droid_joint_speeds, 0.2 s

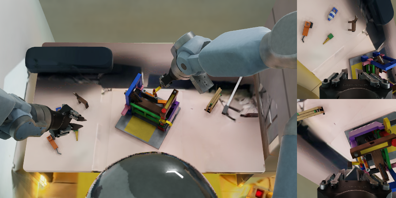R joints 49 71 -121 84 -50 19 -4, 577 -114 138, 29 19 -94, -54 84 0, 29. L joints -66 -72 149 -108 150 14 13, 447 155 174, 25 -44 -86, 64 -59 48, 21. Camera 5 8 1215, 43 -5 -90, -11 -99 0

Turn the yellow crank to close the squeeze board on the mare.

[-0.22, 0.10, 0.00, -0.29, -0.11, 0.02, 0.17, 0.71, 0.00, 0.00, 0.00, 0.00, 0.00, 0.00, 0.00, 0.79]
